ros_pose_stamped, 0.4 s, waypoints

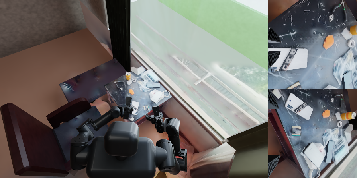R 384 -224 221, 69 11 -71, 21 -98 5, 87. L 480 -18 118, 57 -8 -82, -15 -99 -1, 19. Camera -100 -40 1354, 54 -1 -84, 2 -100 3
right_pose: {position: {x: 0.3842, y: -0.2239, z: 0.2205}, orientation: {x: -0.920, y: -0.106, z: -0.378, w: 0.018}}
right_gripper: {position: 0.0870}
left_pose: {position: {x: 0.4796, y: -0.0185, z: 0.1179}, orientation: {x: 0.950, y: -0.073, z: 0.302, w: 0.020}}
left_gripper: {position: 0.0188}

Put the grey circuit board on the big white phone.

right_pose: {position: {x: 0.4230, y: -0.1881, z: 0.2050}, orientation: {x: -0.947, y: -0.190, z: -0.258, w: 0.014}}
right_gripper: {position: 0.0742}
left_pose: {position: {x: 0.4861, y: 0.0758, z: 0.1419}, orientation: {x: 0.944, y: -0.046, z: 0.325, w: 0.014}}
left_gripper: {position: 0.0187}
